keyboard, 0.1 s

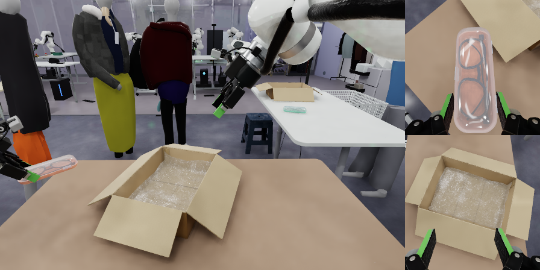R 39 216 658, -62 79 0, 1 1 100, 85. L -521 389 584, 44 79 43, 70 0 -72, 63. Camera 552, 0 41 91, 100 0 0

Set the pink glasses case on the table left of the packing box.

L> f27 s1 x41
